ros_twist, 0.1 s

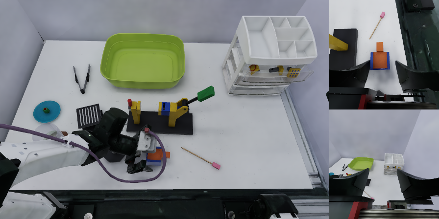R 145 -297 482, 99 5 12, 5 -100 3, 91. L 179 30 48, -12 -86 -49, -99 11 4, 81. Camera -3 6 704, 49 -3 -87, -1 -100 3

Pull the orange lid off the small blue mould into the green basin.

right_twist: {linear: {x: 0.000, y: 0.000, z: 0.000}, angular: {x: 0.00, y: 0.00, z: 0.00}}
right_gripper: {position: 0.091}
left_twist: {linear: {x: 0.002, y: 0.000, z: 0.004}, angular: {x: -0.02, y: -0.04, z: 0.04}}
left_gripper: {position: 0.080}
